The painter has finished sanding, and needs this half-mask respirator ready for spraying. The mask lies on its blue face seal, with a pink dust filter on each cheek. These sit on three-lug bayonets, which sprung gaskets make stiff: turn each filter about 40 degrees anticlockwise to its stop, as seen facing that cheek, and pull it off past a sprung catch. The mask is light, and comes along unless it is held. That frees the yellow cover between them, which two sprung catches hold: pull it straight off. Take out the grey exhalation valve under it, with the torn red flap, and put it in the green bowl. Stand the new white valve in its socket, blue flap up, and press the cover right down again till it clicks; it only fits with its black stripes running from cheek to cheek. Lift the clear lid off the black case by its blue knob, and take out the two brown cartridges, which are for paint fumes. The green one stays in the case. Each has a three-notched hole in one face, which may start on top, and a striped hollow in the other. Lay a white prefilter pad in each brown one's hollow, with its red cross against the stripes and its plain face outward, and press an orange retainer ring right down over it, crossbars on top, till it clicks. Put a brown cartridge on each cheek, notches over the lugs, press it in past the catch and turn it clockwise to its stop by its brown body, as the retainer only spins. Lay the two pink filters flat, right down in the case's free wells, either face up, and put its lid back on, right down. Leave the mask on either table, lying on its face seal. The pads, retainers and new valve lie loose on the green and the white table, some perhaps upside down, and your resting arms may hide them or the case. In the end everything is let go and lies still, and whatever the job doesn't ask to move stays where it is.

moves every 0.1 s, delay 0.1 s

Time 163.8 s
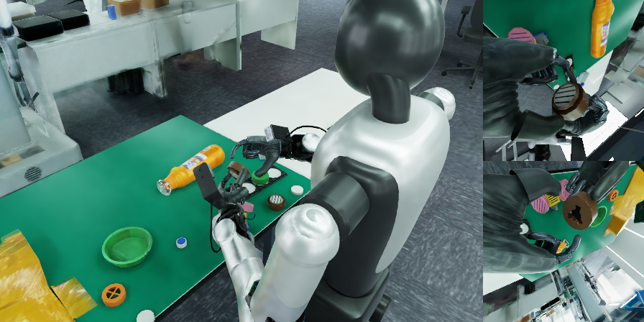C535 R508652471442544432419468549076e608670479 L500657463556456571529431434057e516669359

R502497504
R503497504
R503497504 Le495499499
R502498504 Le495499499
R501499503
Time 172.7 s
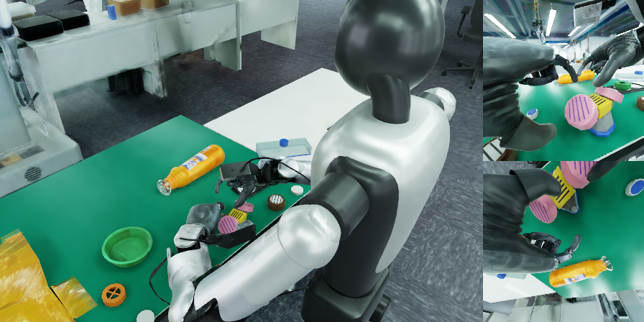C535 R492688474451576458434499575079e595666475 L491693449527582550520546414080e485656355

R501510499500500499505 L505507505
R501508500 L505507504
R500508500 L505507504
R500508500 L505506503501500500500e497497506
R501507499 L505505503e496496505
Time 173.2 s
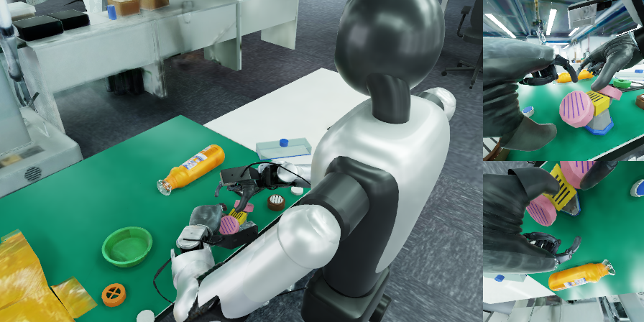C535 R492692474452577458434500575082e594666475 L494696451528581551520547414080e486656358

R501506500 L500504503
R500505500 L499504503
R500505500 L501503503
R500504500 L502503503
R500503501 L502502502
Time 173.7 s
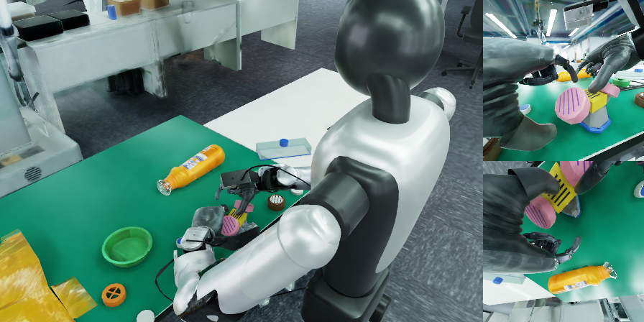C535 R492695473452577458434500575082e594666474 L494698452527582551520547414080e486656360

R500503500 L501503502
R501504500 L501504502
R501505501 L502504503
R502506501 L502503503e499498505
R502506501 L501502502e498497504
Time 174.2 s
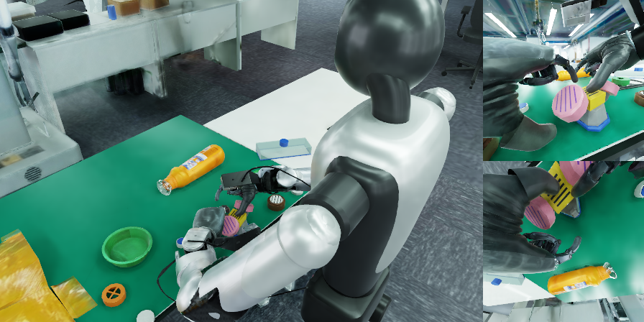C535 R492695473451576458434499575082e594666474 L495700453528581551520547414080e487656362

R503506501 L499500501500500501470
R503506501 L500500501500500501470
R503506501 L500500500500500500489
R503506501
R503506501 L501499501499495497500
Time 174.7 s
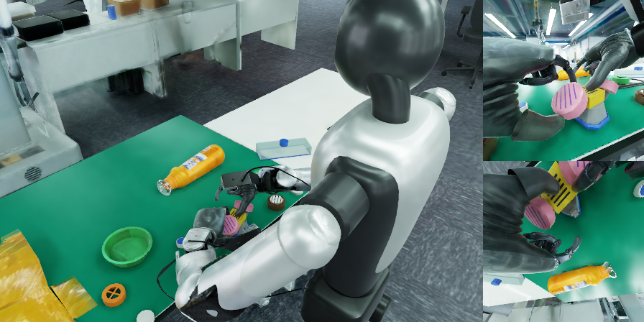C535 R492695473450576458434499575082e594666474 L495700453527582551520547414057e487656361

R503506501 L501499502497489493500
R503506501 L502499501496487491500
R503506500 L502499500496487492500
R503506500 L502499500496488492500
R503506500 L502499500496488491500
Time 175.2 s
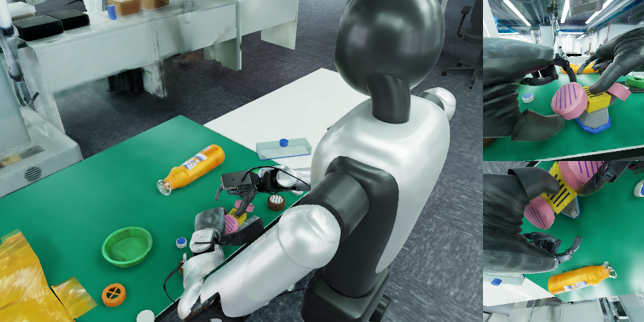C535 R492695473450576458434499575082e594666474 L495700454527582551544536418057e489658358

R503506500 L501499500496487492500
R503506500 L501499500496487492500
R503506500 L501499500496487491500
R503506500 L501499500496487492500
R503506500 L501499500496488492500
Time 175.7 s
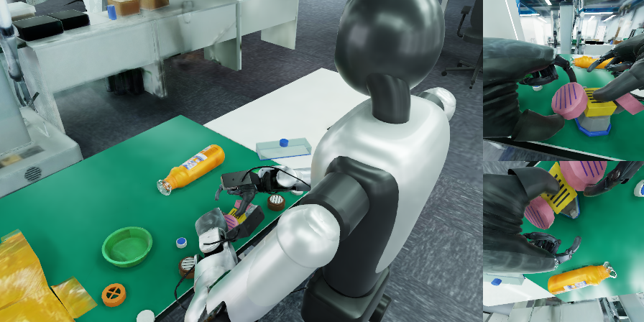C535 R492695473450576458434499575082e594666474 L495700454527582551568522430057e492661354

R503506500e501499505 L501499500496488492500
R503506500e501499505 L501499500498493495500
R503506500 L500500500500498498500
R502506500 L499500500
R502506500
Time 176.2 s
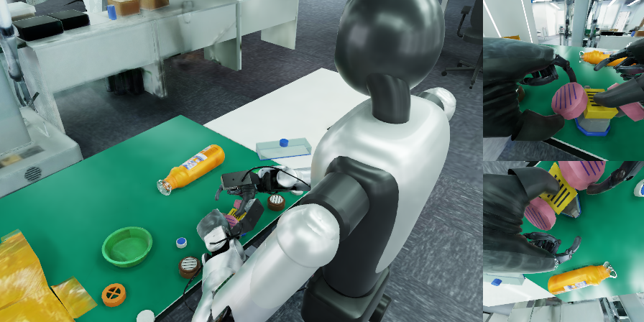C535 R492695473450576458434499575082e594666475 L495700454527582550576514436057e494662353

R503506500
R503506500
R503506500
R503506500
R503506500
R503506500
R503506500
R503506500
R503506500
R503506500 L499496498
R503506500 L498493496
R503506500 L497491495
R503506501 L497491494
R503506501 L497494493
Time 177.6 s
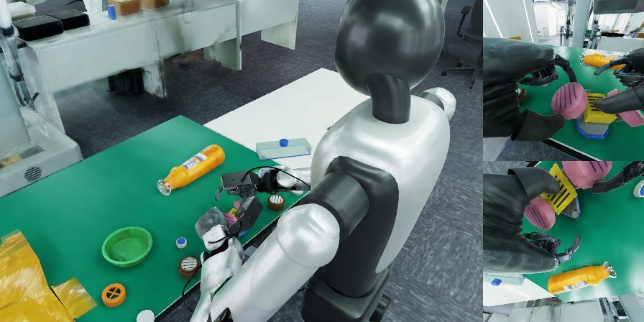C535 R492695473450576458434499575082e594666475 L494696453528581552576514437057e493662351

R503506501 L497494493
R503500501 L498493493
R503494501 L498491493
R501488501 L499491494
R499484501 L499491494
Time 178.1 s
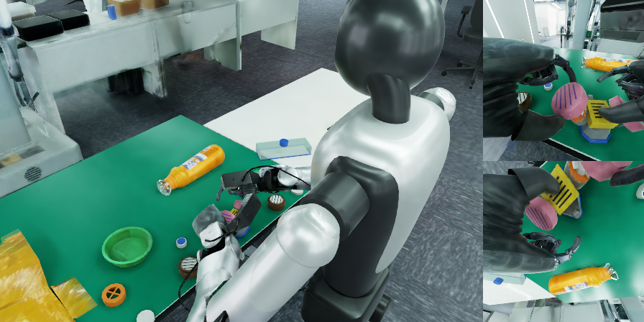C535 R493694473452577458434500575082e595666476 L493691451528581552576514437057e491660348

R499483502 L498491494
R499483503 L498491494
R499482503 L498490495
R499489503 L499495496
R499495503 L499499498
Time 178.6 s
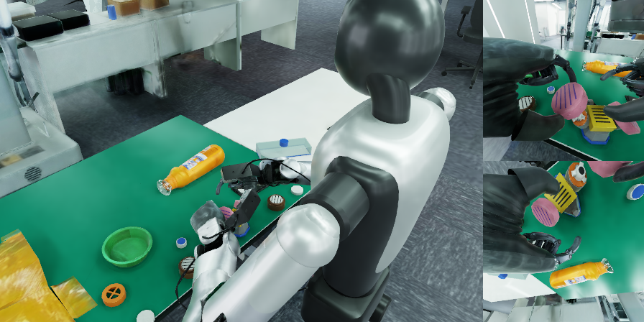C535 R493687472452577458434500575082e595666477 L492686449527581552576514437057e489659345

R499498503 L500502498
R499497503 L501502498
R499497503 L501502498
R499498503 L501502498
R499498502 L501502499
R500499501
R500499501
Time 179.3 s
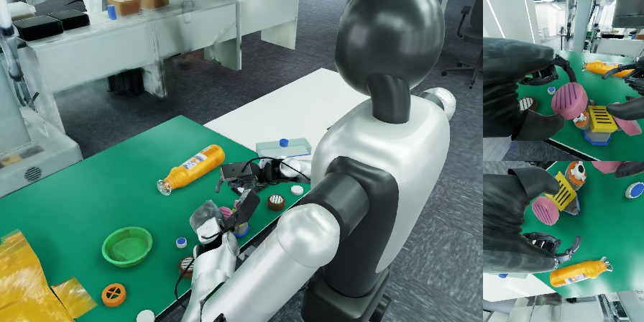C535 R493687473452577458434500575082e597666479 L492686449527582551576514437057e489659345

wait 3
R501491503501497504500e504500505
R505469508505491514500e512500517
R515445510510484524500e523499531
R528431505514478528500e531496539
R540432495516475527500e533492540
R542445489515477522500e529491534
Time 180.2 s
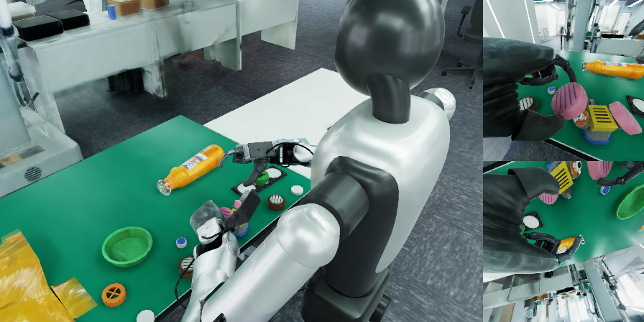C535 R503658474437561452423458548082e605665490 L492686449527582551576514437057e489659345

R532468490510484513500e520493522
R514489496504494504500e509497509
R503499499
hold
hold
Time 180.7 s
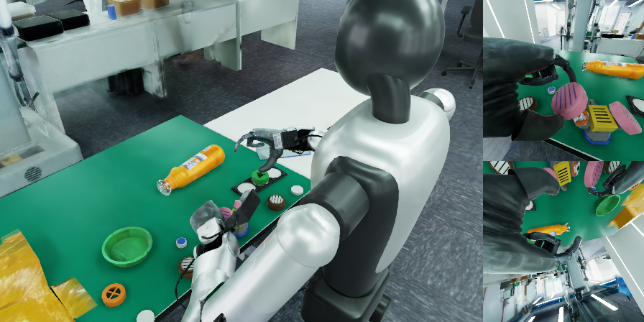C535 R511650471437559449423446533082e612663497 L492686449527582551576514437057e489659345

hold
L501500500500500499500e501500500
L505501502500501495500e502501502
L512502505500503488500e503503506
L518502508501505483500e505504509
L521499510502505479500e507505511
L524495512504505475500e508505513
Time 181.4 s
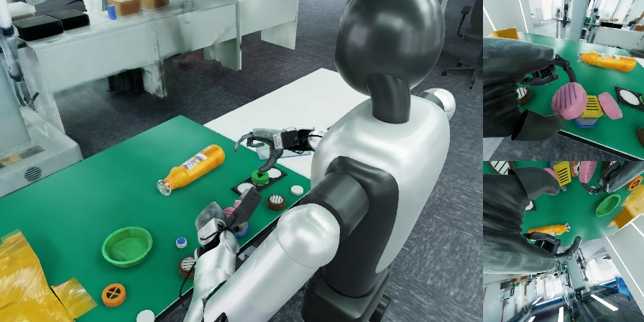C535 R511650471437559449422446533082e612663497 L499687451549573549573496432057e491660348

L525490513506506471500e509505514
L524484514507505468500e510505515
L519477515509504467500e511505516
L515472515512503466500e512505517
L507469515513500465500e512504517
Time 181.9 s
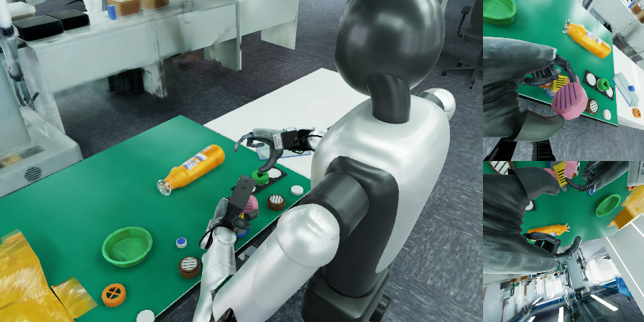C535 R511650471437559449422446533082e612663497 L510678457583524550555468423057e496663355

L500468513514498466500e512504516
L493468511514497468500e512503515
L487471509514495470500e511502515
L483476506513494472500e510502513
L482481504512494476500e509501512
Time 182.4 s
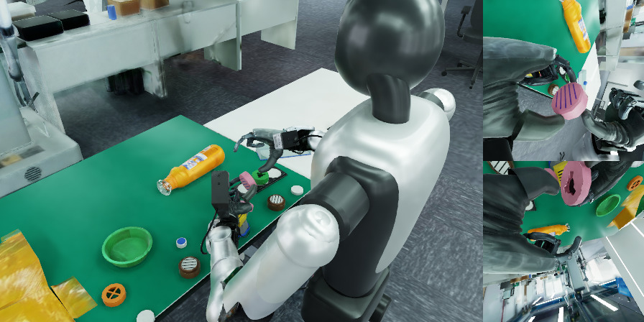C535 R511650471437559449422446533082e612663497 L505663462576463553539460417057e501664362

L482486502510494481500e508501510
L486490501507495486500e506501507
L492494501504496492500e504500504
L497497501502498497500e502500502
hold
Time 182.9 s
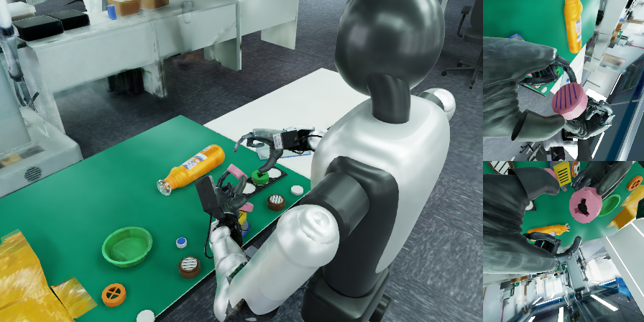C535 R511650471437559449422446533082e612663497 L500659463562443554536460416057e504664366

hold
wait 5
R496504497
R493508494
R491509492
R491508492
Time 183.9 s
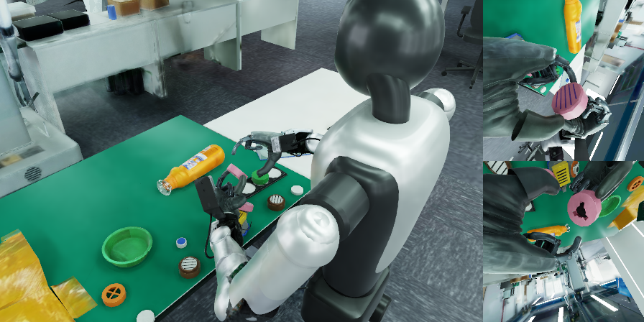C535 R509653470437559449422446533082e611663496 L500659463561442554536461416057e504664366

R493506494
R493505495
R492505495 Le507502500
R492505493 Le508503501
R492505494 L501502500
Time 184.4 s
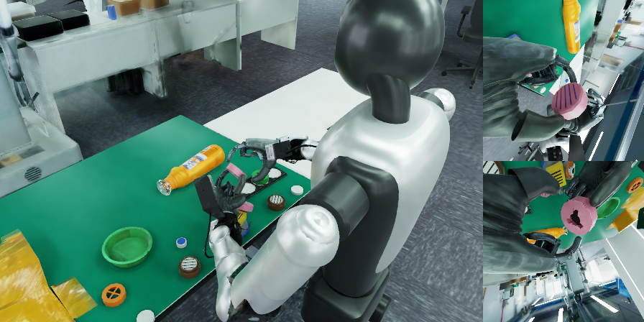C535 R506656467438559449422446533083e608664493 L499658463561442553537461416057e505665366

R495503496
R498500499500500501467
R499499500500500501467
R499500500500500500487
hold
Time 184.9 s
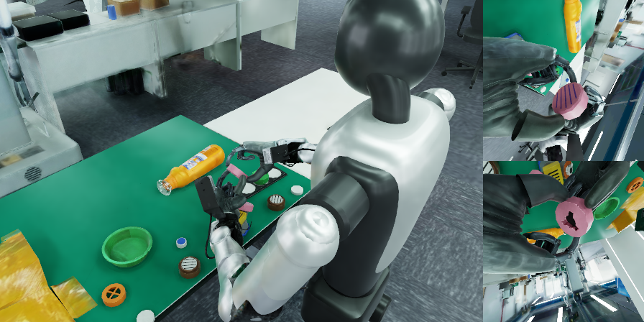C535 R504657466437559449423446533057e606664492 L500659463562442553536461415057e506665366

L500500500500500500526
L500500500500500500526
L500500500500500500513
hold
hold
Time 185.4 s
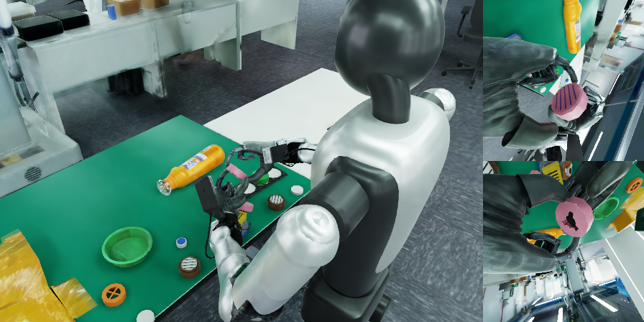C535 R504657466437559449423446533057e606664492 L499659463561442553537461416076e506665366

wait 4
R503497502
R505495504 Le506502500
R506495506 Le507502501
R506497505
R505497505
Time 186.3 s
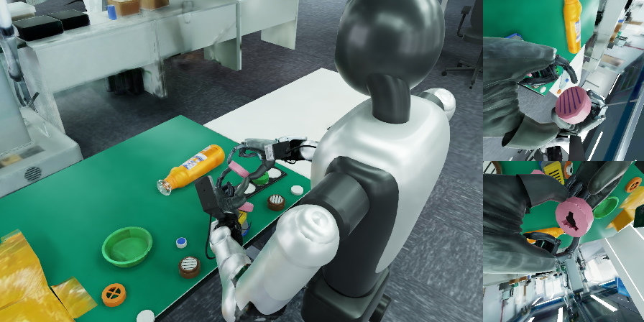C535 R506655467437559449423446533057e607664493 L499659463561442553536461415076e508665366

R505498505
R504498504
R504498503
R504498504
R504498504
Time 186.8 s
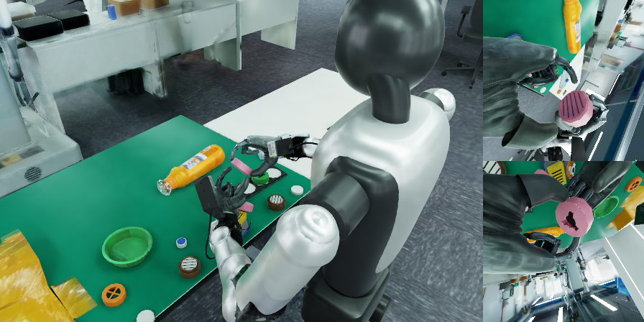C535 R508654468437559449423446533057e609664494 L499659463561442553537461416076e508665366

R504498504
R504498503
R504498504
R504498504
R504498504
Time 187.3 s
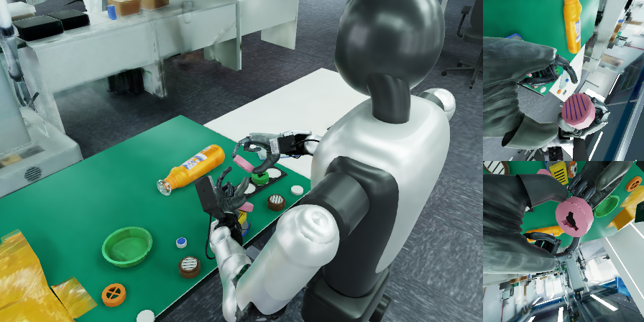C535 R509652470437559449423446533057e610663495 L499659463561442553536461416076e508665366

R504498503
R504498503
R503500503
R501501502
hold
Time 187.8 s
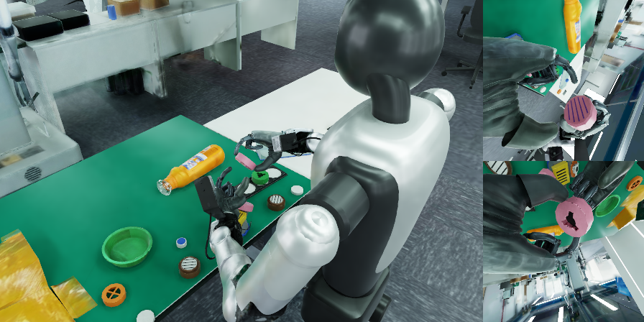C535 R510651470437559449423446533057e612663497 L499659463561442553536461416076e508665366

hold
R498513515503504495500e502500501
R495546554510515482500e505498505
R504582602517528466500e508496509
R529599634518535456500e511495511
R526558584510522473500e507496507
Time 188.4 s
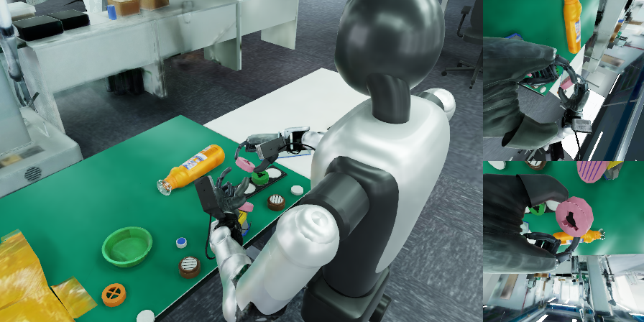C535 R514680507459590483419473552057e614662499 L499659463561442553536461416076e508665366

R542551577508521473500e506496507
R561558588509525466500e506496507
R557544573506522473500e507496507
R524515526502509490500e503498503
R504501505
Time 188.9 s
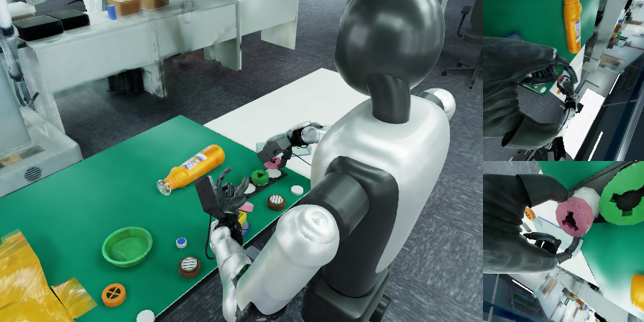C535 R536701538497600500434498575057e617660502 L499659463561442553536461416076e508665366

hold
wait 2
R500505499
R499511497
R499515495
R499515494
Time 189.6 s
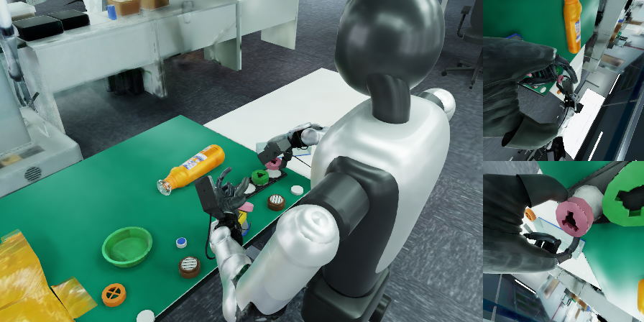C535 R535704538496600501434497575057e616661501 L499659463561442553536461416076e508665366

R499514496
R500512497
R500511498
R500511498
R499507498500500499514
